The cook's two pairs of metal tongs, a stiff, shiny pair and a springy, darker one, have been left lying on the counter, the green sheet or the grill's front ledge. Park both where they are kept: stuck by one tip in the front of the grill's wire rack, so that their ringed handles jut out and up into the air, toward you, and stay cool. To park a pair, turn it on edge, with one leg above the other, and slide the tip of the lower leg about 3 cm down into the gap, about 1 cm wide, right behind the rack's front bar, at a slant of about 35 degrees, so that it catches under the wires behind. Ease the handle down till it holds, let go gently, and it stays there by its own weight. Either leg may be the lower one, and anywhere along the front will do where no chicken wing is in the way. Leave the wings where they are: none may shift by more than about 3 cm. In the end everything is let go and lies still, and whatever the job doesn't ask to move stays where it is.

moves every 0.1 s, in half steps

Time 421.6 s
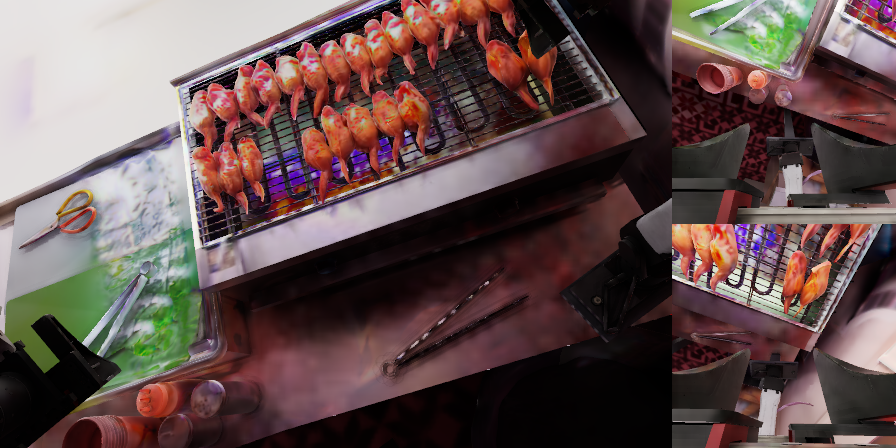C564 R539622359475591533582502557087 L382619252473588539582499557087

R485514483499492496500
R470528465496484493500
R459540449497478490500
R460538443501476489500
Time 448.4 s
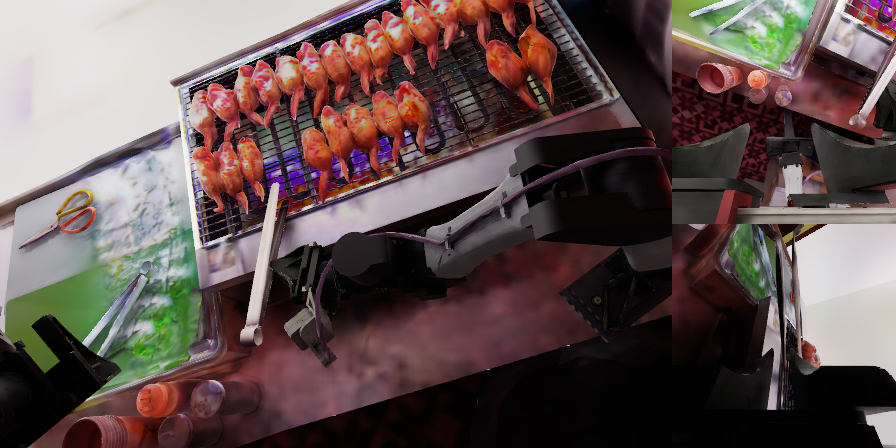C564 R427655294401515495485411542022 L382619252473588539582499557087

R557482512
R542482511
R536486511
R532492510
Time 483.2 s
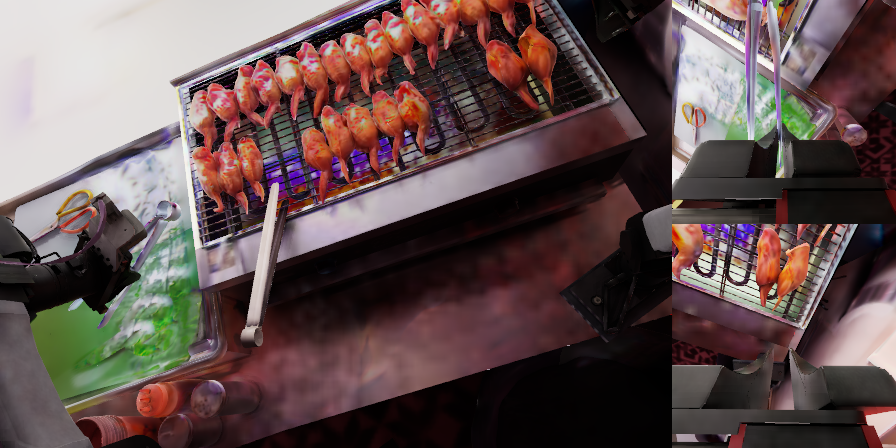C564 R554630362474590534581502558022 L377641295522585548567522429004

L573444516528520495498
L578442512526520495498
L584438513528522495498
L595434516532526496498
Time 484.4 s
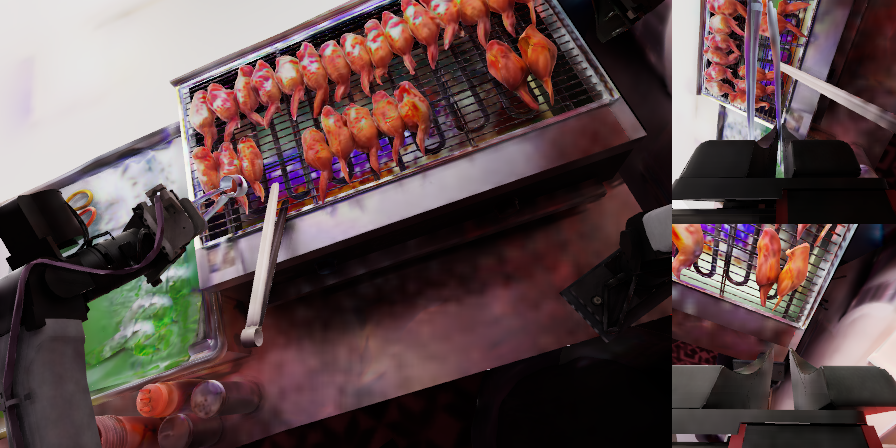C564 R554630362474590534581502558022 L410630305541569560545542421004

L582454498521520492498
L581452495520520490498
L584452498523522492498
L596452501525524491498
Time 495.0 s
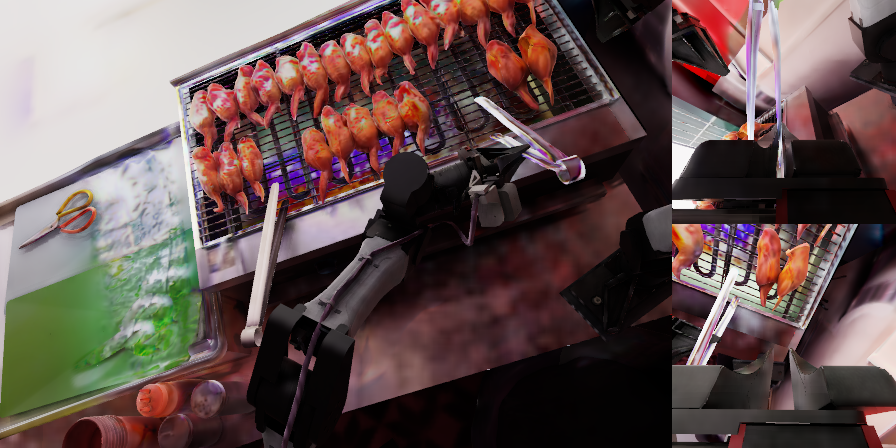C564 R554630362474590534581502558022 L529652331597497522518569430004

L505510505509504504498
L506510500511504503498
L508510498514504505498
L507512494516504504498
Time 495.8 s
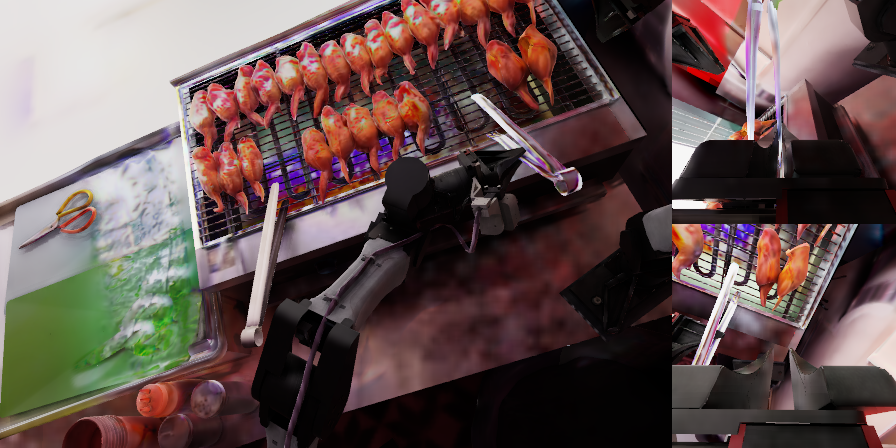C564 R554630362474590534581502558022 L529656332597497522516576437004

L508508485520504505498
L509508487520504505498
L509506487520504505498
L510506485520504505498
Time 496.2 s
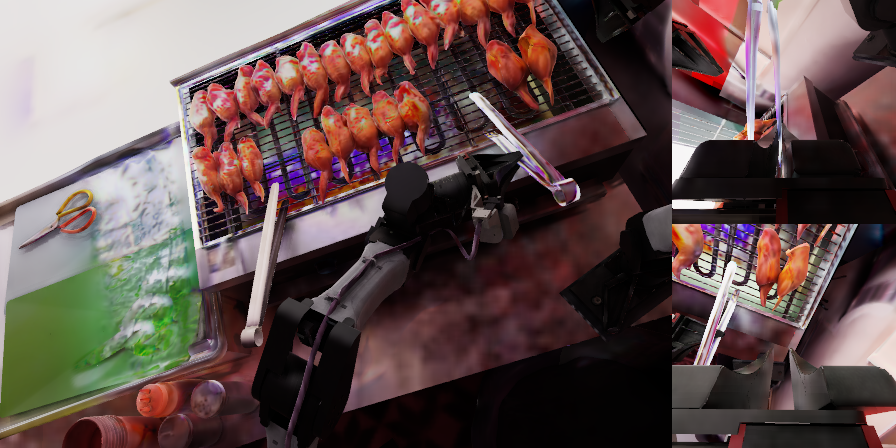C564 R554630362474590534581502558022 L528658331597498522515580442004

L512506484520504505498
L513502486516504504498
L513498488511504503498
L513496488509504502498
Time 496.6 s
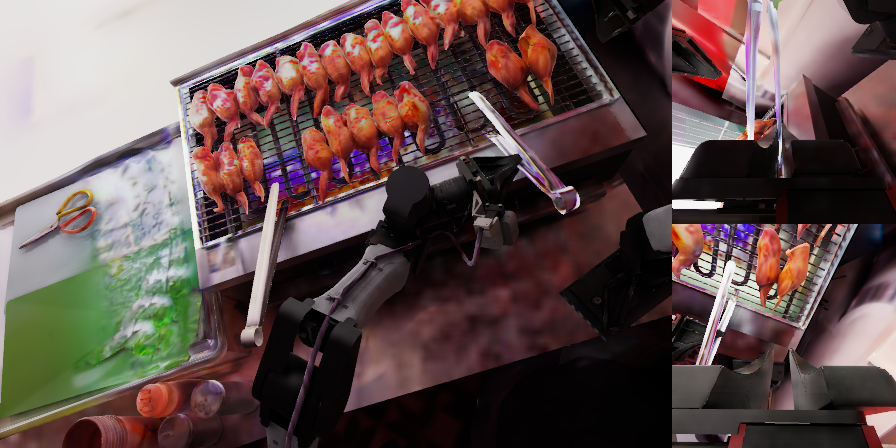C564 R554630362474590534581502558022 L528659331598498522514583446004

L513496488509504502498
L514496490509504502498
L512494491506504500498
L512492491504504501498
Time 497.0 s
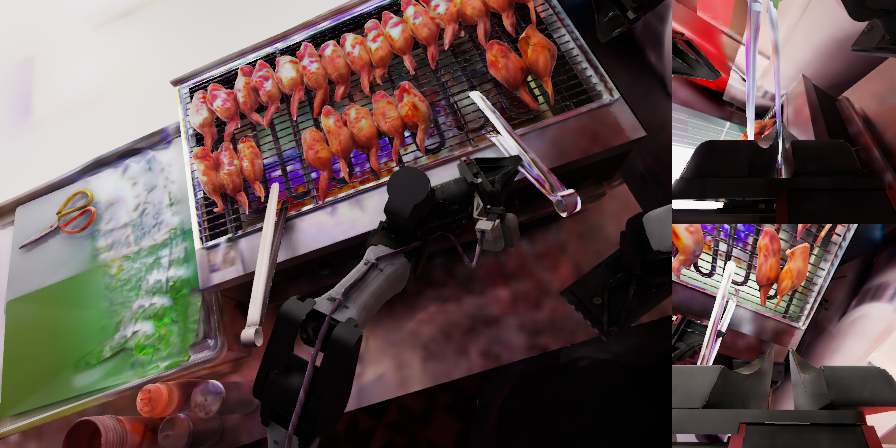C564 R554630362474590534581502558022 L529660330598499522513584448004

L510492491
L509492494
L507492494
L505492495
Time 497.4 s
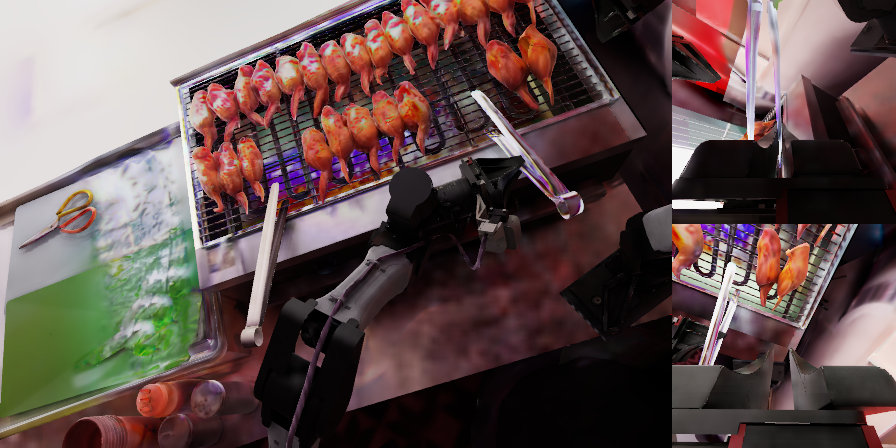C564 R554630362474590534581502558022 L529660330598499521512585448004

L505492495
L503492497
L503492497
L503492497
L503492497
L503492497
L503492497
L503492497
L503492497
L501492498
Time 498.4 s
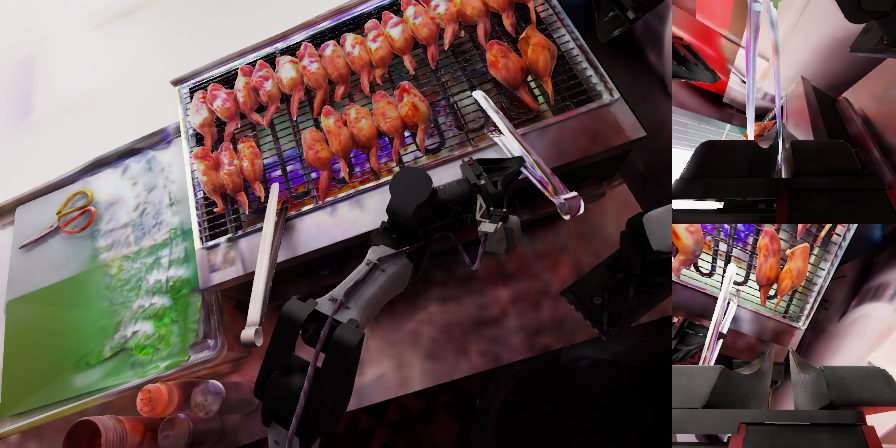C564 R554630362474590534581502558022 L529660330598499521512585448004

L501492498
L502494499
L502494499
L500494500
L500496500
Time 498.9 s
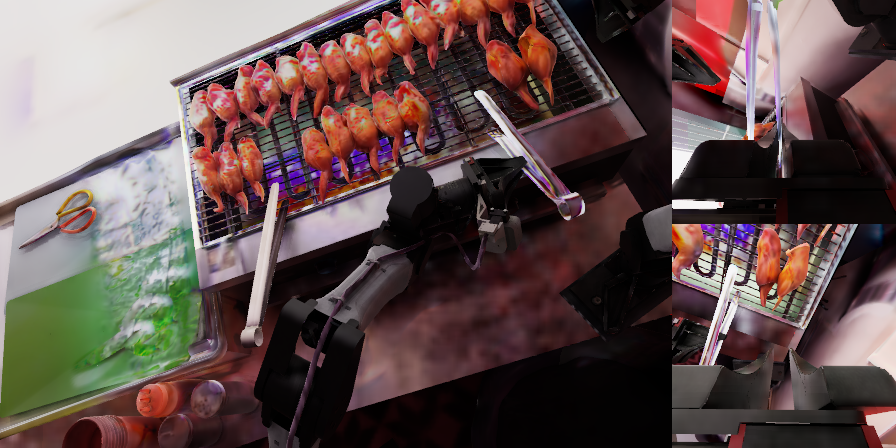C564 R554630362474590534581502558022 L530659329598499520511585448004

L498496501
L498496501
L498496501
L498496501
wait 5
L500500500504500499498
L500504500506500500498
L499508498509500502498
L496514501513498503498
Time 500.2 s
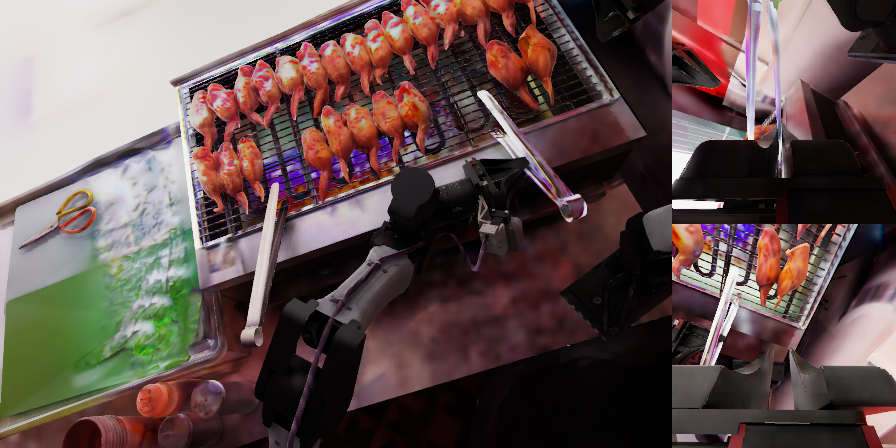C564 R554630362474590534581502558022 L531659328598498518511585448004

L495518503514496505498
L491522506516496504498
L486522510514494505498
L485522512512492505498
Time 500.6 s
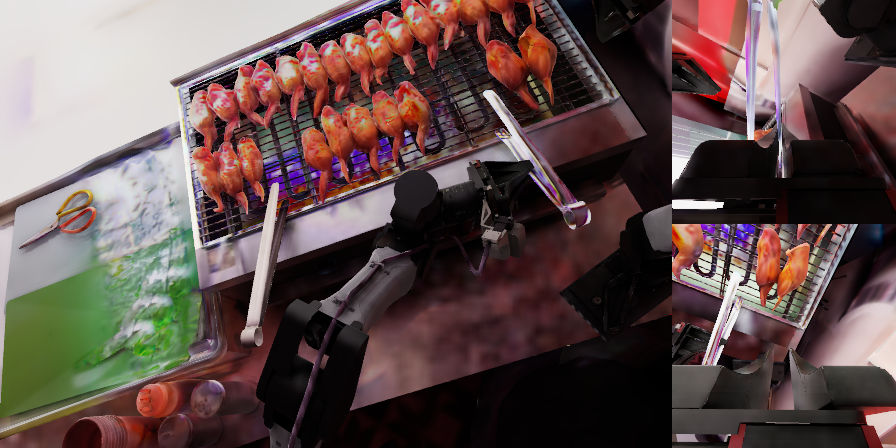C564 R554630362474590534581502558022 L532659327599498516510586450004

L484522517512492505498
L484520517509492504498
L484520517509492504498
L484520517509492504498
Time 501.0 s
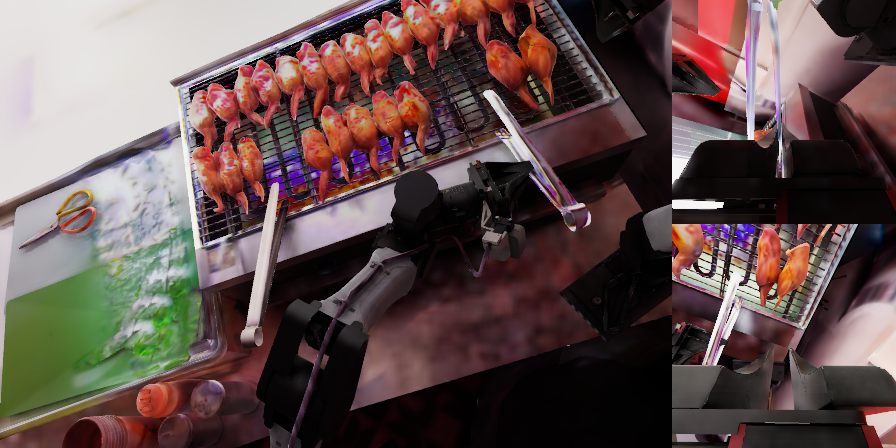C564 R554630362474590534581502558022 L532659327599498516510587451004

L484520517509492504498
L486518516507492502498
L490516515505492503498
L491514513502494501498
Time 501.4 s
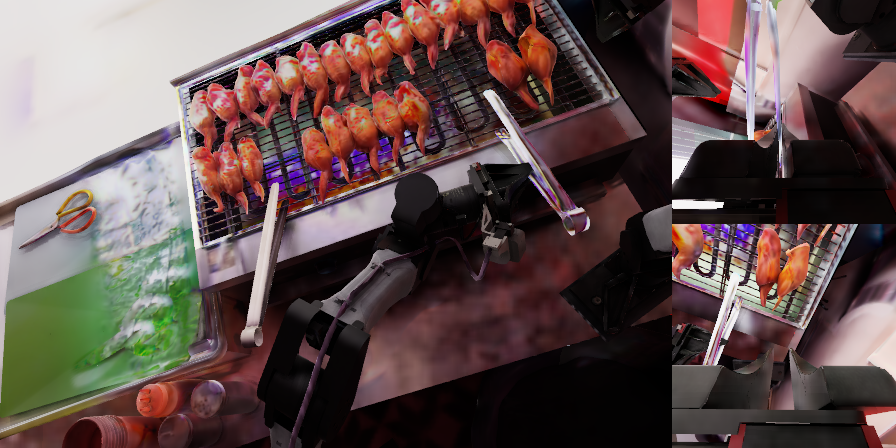C564 R554630362474590534581502558022 L532660326599498516509588454004

L491512513
L491510513
L493510512498494501498
L491508513498494501498
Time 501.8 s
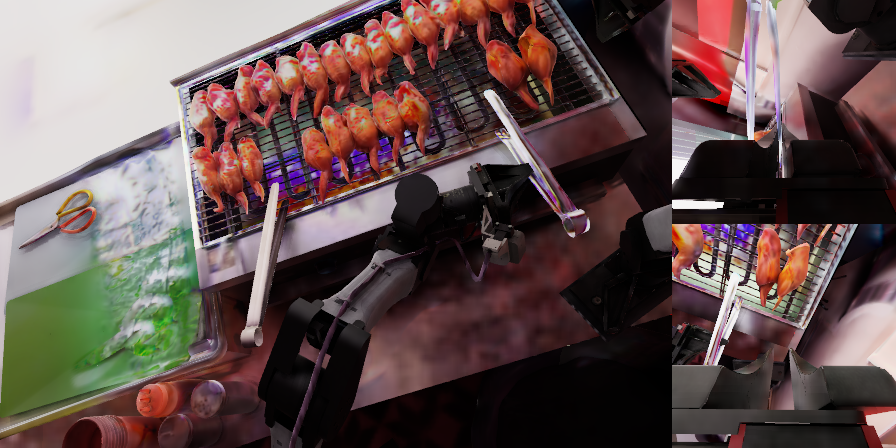C564 R554630362474590534581502558022 L532660326599498516509589455004

L493508512498494501498
L493508512498494501498
L493508512498494501498
L493508512498494501498
L493508512498494501498
L493508512498494501498
L493508512498494501498
L493508512498494501498
L491504513494494500498
L492500515492494500498
L492498515489494499498
L492494517485494498498
L492492517482494496498
L490488517481494497498
L491484519480494495498
L489484522478494496498
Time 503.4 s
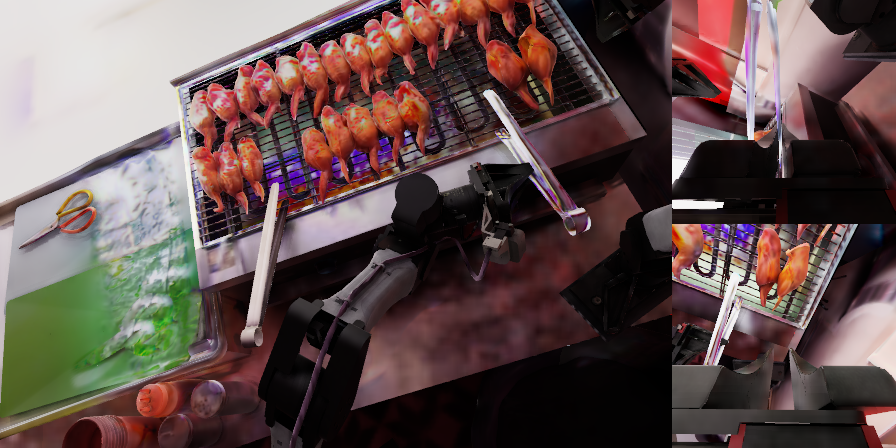C564 R554630362474590534581502558022 L532660326599498516509588454004

L489482522476494494498
L488484524476494494498
L487488522478494496498
L492490517482498496498
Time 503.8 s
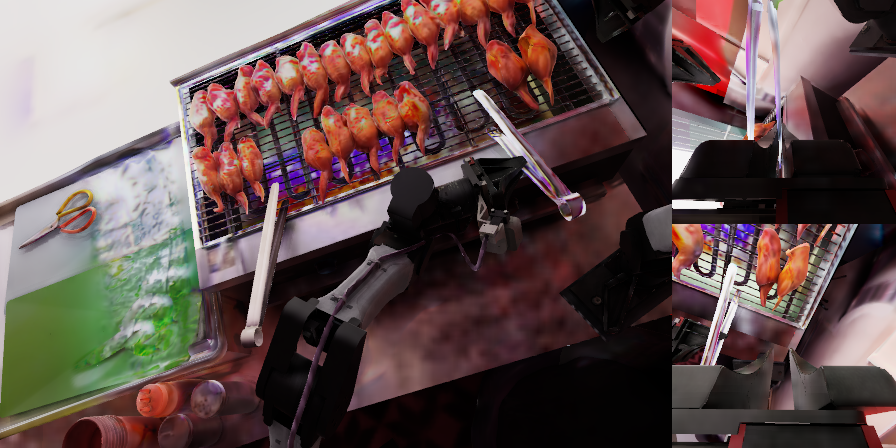C564 R554630362474590534581502558022 L529660330598499521512585449004

L502488501489504497498
L511488493493506496498
L511490493495506497498
L510492491495506497498
L510490491495506497498
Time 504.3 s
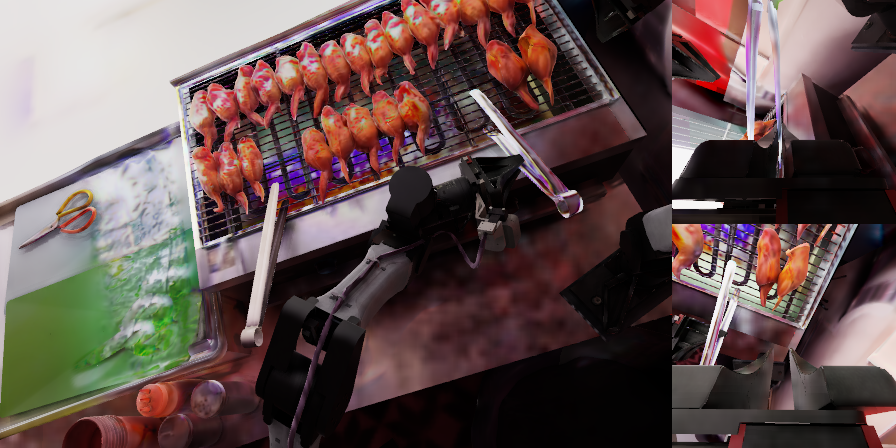C564 R554630362474590534581502558022 L529660331598499521512585449004

L510490491495506497498
L510490491493506498498
L510490491493506498498
L510490491493506498498
L511490493493506498498
L509490494495506497498
